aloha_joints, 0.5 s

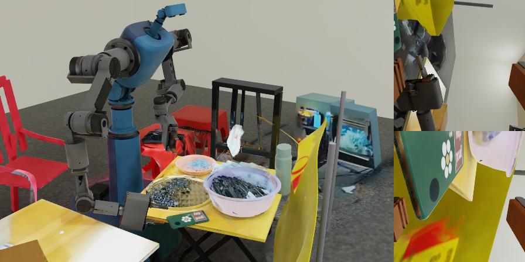R joints -52 38 -52 -122 72 91, 300 -462 44, 83 50 -25, 22 14 97, 57. L joints 40 101 -70 -107 -34 -9, 237 -182 214, 59 -79 -14, 14 -6 99, 60. Camera 905 -1736 895, -32 88 -34, 94 35 0
[0.696, 1.756, -1.225, -1.860, -0.589, -0.152, 0.88, -0.909, 0.662, -0.913, -2.121, 1.258, 1.596, 0.84]

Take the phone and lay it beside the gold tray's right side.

done
